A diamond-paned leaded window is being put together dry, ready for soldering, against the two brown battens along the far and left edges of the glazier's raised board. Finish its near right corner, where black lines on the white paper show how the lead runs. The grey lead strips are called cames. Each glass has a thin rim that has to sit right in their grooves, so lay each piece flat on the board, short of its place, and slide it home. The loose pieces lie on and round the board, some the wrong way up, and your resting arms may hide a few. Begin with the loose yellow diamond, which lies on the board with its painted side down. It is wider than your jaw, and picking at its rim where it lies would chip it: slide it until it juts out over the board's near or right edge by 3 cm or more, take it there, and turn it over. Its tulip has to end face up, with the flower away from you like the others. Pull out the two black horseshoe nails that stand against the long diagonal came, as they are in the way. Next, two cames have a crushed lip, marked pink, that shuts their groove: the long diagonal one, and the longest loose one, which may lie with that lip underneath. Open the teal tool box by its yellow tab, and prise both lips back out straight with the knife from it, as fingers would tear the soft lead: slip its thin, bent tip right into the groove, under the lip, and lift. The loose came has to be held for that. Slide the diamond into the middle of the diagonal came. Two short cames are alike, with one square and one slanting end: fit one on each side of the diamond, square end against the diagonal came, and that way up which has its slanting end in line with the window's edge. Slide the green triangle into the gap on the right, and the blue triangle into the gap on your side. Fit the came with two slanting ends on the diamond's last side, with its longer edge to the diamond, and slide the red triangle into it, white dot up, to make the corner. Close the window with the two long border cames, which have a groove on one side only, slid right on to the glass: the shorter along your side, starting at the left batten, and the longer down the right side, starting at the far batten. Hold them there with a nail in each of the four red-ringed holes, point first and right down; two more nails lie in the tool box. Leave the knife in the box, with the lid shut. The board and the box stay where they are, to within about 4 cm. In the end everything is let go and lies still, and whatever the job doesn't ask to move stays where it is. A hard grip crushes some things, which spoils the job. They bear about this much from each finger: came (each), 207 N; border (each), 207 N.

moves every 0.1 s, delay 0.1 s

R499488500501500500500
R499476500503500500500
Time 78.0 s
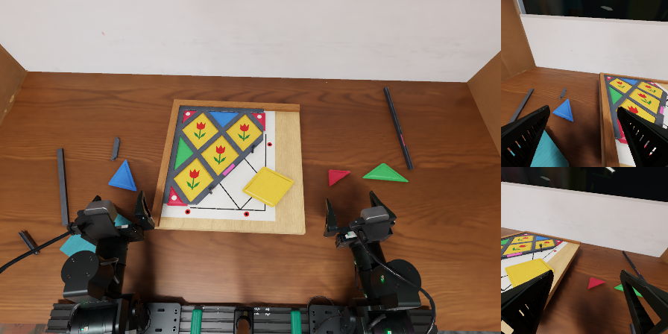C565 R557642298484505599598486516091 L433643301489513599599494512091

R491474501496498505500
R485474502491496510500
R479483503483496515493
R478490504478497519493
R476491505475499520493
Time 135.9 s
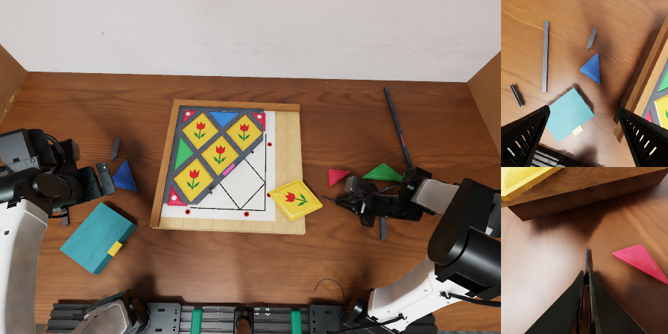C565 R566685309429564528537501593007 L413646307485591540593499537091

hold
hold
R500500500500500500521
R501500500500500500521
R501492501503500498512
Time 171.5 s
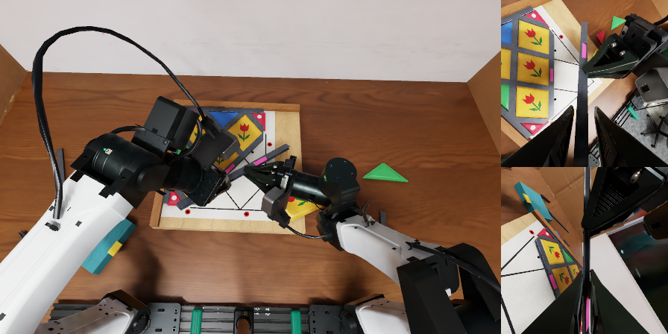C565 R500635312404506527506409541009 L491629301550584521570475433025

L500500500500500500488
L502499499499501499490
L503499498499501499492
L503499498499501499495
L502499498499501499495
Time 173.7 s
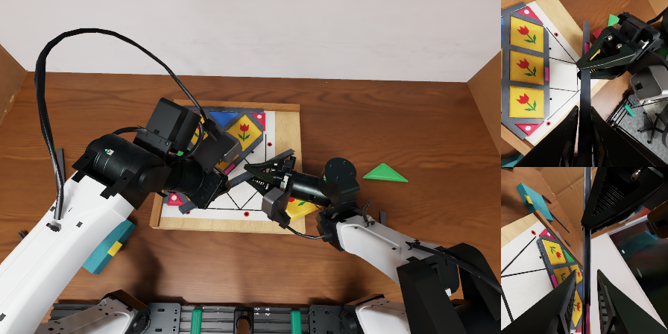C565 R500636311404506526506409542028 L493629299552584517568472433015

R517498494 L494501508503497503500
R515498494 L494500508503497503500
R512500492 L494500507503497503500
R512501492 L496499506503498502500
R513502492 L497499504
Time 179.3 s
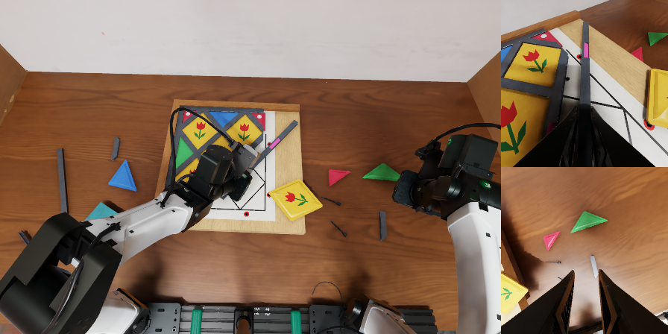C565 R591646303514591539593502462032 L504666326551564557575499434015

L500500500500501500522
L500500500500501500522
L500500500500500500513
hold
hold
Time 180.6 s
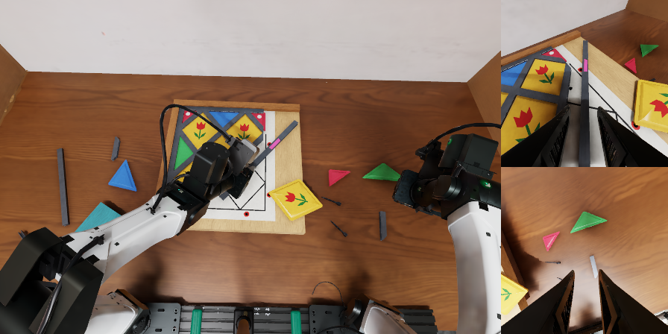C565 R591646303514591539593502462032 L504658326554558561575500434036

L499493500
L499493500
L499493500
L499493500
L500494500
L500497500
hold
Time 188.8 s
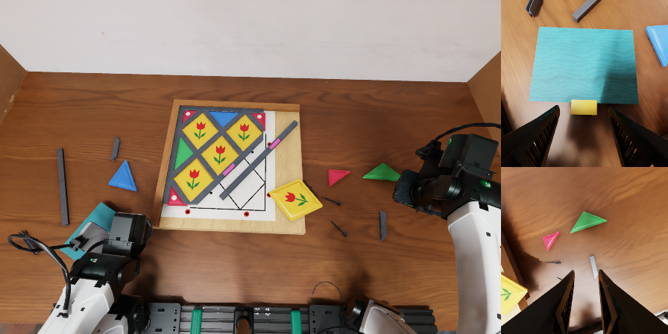C565 R591646303514591539593502462032 L419679278452583528549499587063

L500501500500500500484
L500501499500500500484
L500501499500500500484
L500501500500500500484
L500501499500500500484
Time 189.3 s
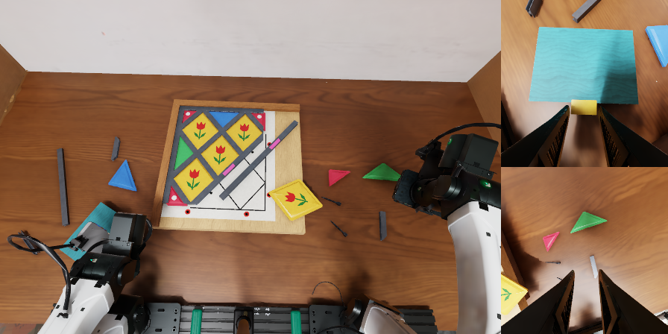C565 R591646303514591539593502462032 L419679278452583528549499587036

L501501501500500500484
L501501500500500500492
L500501500500500500492
L500500501501500500492
hold
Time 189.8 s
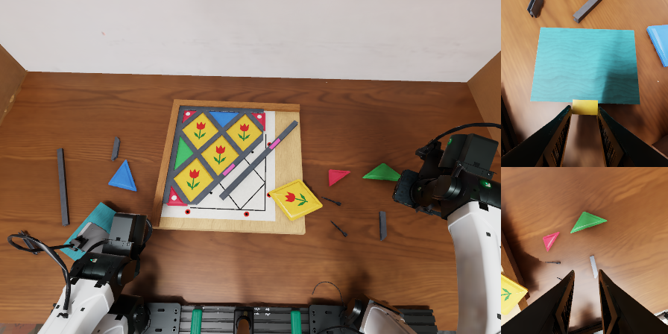C565 R591646303514591539593502462032 L419679278452583528549500587033

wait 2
L500492500496500493490
L500484500492500486490
L501476502489501480490
L501473502489501479490
L500473503489501478490
L498472505489502478490
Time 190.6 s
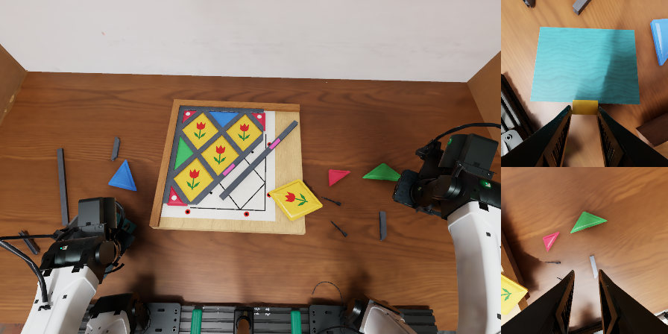C565 R591646303514591539593502462032 L419672278469594517548500587033

L496472506490502478490
L494474506489503478490
L492475507490503478490
L491476508490503478490
L489477509490503479490
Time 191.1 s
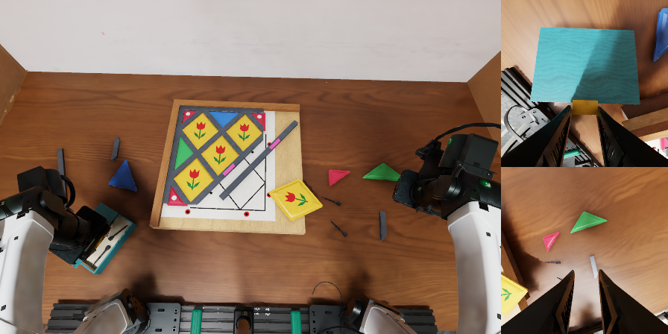C565 R591646303514591539593502462032 L416662280500600499548501588033

L487478510490502479490
L486480511490502479490
L484482512491502479490
L489488509495502485490
L495494505499502492490
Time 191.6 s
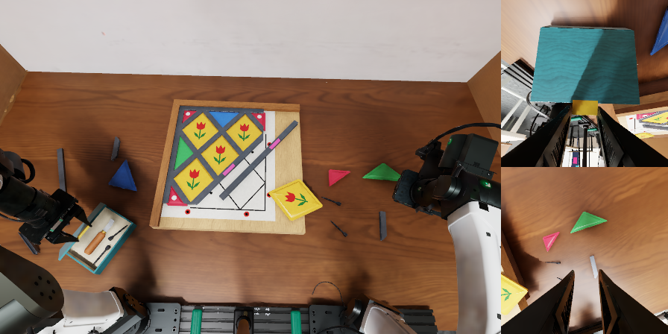C565 R591646303514591539593502462032 L410655283528594483548502588033

L499497503501502497490
L499497502
L499497502
L499497502
L499498502
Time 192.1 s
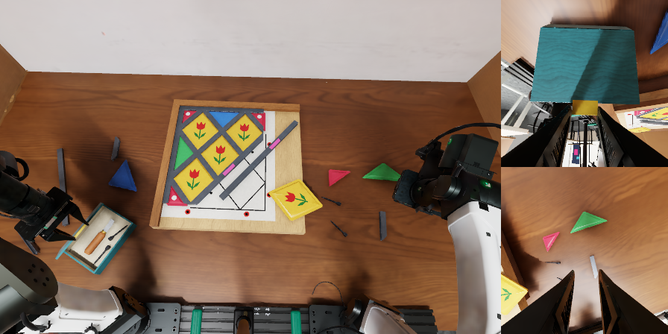C565 R591646303514591539593502462032 L409654284531593481548502588033

L500498502
L500498502
L500499502
hold
hold
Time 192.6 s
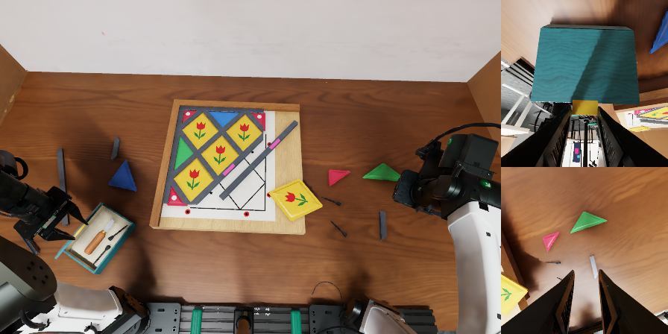C565 R591646303514591539593502462032 L409654284532593481549502587033

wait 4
L501499501501501499520
L501499501501500499520
L502501499499498500513
L502502495497496500500
L502503495496496501500
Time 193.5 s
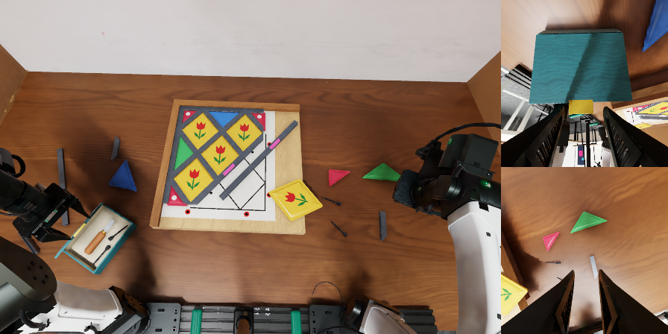C565 R591646303514591539593502462032 L409653286532593484552497585052

L502503495496496500500
L501503495504496512500
L500504496511497524500
L500498494516498533500
L500496493517498536500
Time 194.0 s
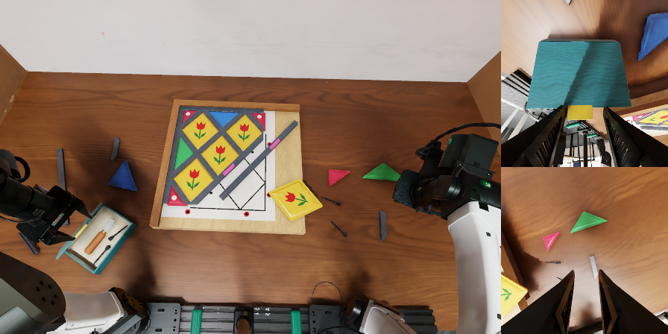C565 R591646303514591539593502462032 L409655286517598495550496586052

L499499491516496535500
L497501491515495535500
L496501491516495536500
L494501492517494536500
L493500492518493537500
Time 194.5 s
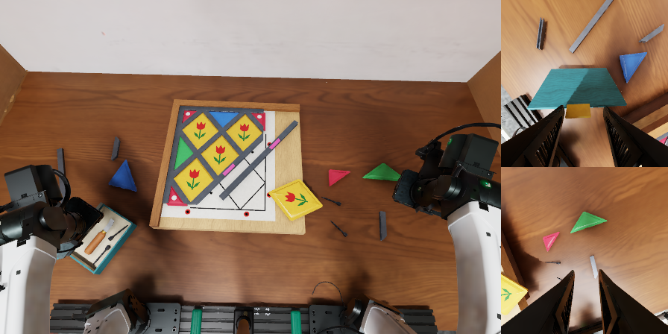C565 R591646303514591539593502462032 L409654286468591525553496584052

L491499493518493537500
L490497493519492538500
L489495494521492538500
L489494494515492527500
L490495493508493515500
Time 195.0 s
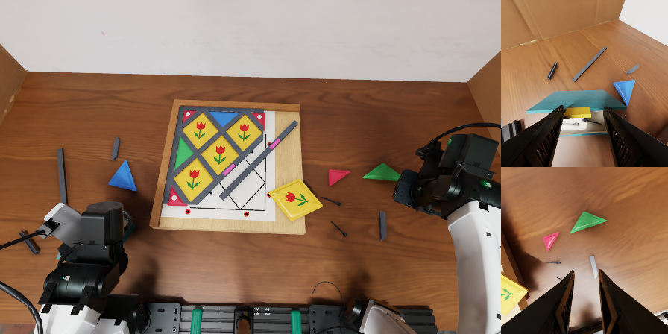C565 R591646303514591539593502462032 L409654286431556546554497584052

L492495494503494507500
L493496494501495505500
L495498496500497504500
L496499496500498504500
L497500497499498503500
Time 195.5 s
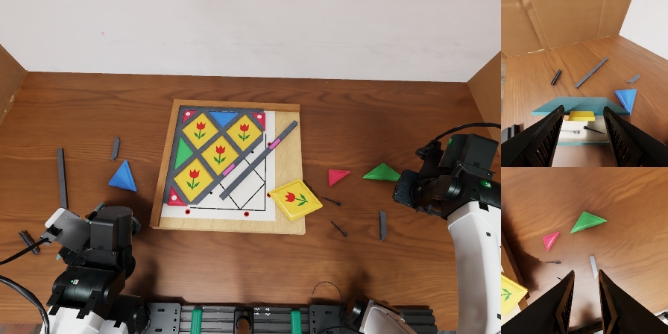C565 R591646303514591539593502462032 L408653286426548546551497586052

L499500498
hold
hold
L500501500499500500492
L500501500499501500492
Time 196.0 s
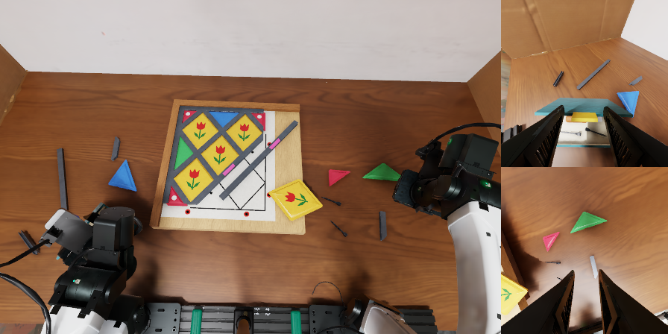C565 R591646303514591539593502462032 L407652285424547545549497587051

L500501500499501500484
L500501500499501500484
L500500500500501500484
L501500500500501500484
L501501500500501500492
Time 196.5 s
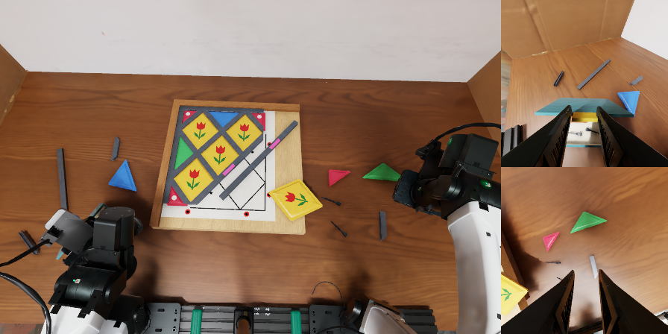C565 R591646303514591539593502462032 L407652285424547545549498587033

L500500500500500500492
L500500500500500500492
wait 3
L495496503496500493490
L489492507492500487490
L487489511489502481490
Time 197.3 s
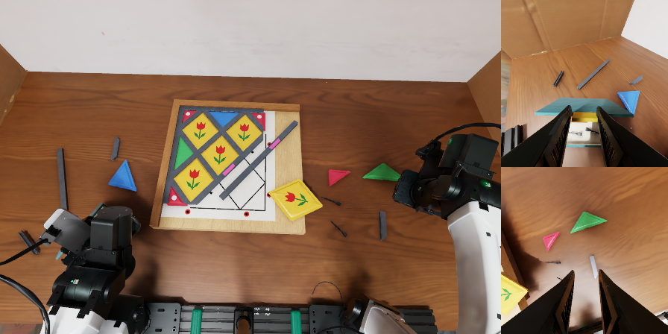C565 R591646303514591539593502462032 L406652286426552543549498587033

L486488512488502480490
L485488513489502479490
L485488514489503479490
L485488515490504479490
L485489515490504480490
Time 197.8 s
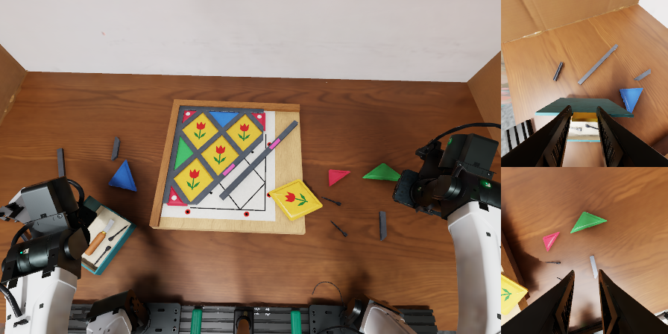C565 R591646303514591539593502462032 L399649289442575532547498588033

L485492516490505480490
L485493516490506480490
L485494517490506480490
L485496517490506480490
L484497518491506480490
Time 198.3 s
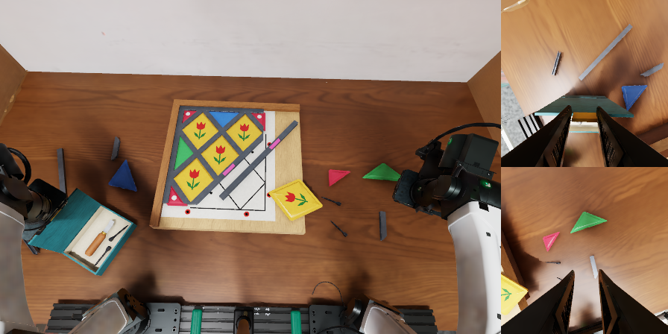C565 R591646303514591539593502462032 L391648294466593517545500589033

L484499517492506480490
L484501517492506480490
L484502517492506480490
L490500513496506486490
L492501512497505488490
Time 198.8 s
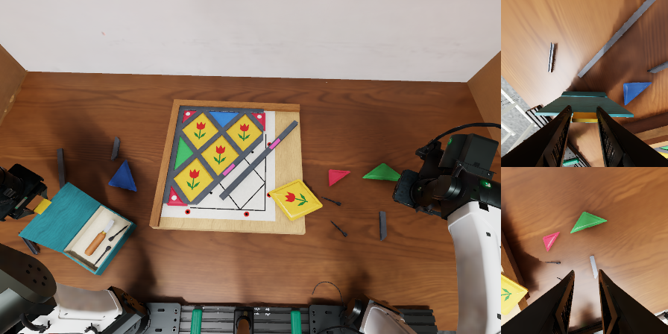C565 R591646303514591539593502462032 L383651298493600502545502589033

L492502511496505488490
L491502511495503487490
L494501507498502491490
L495500506499502493490
L496501506498502493490
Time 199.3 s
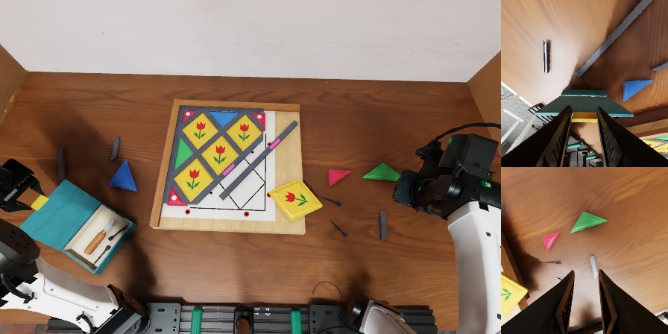C565 R591646303514591539593502462032 L380653301508600495548501588033

L494502506497501492490
L494502506497500492490
L494502506497500492490
L495501505498500493490
L497500504499500495490
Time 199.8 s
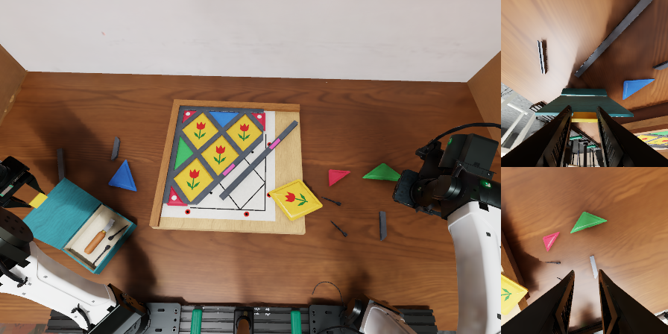C565 R591646303514591539593502462032 L378655303517598490549501587033

L499498503
L500498502
L500497502
L500497502
L500497501
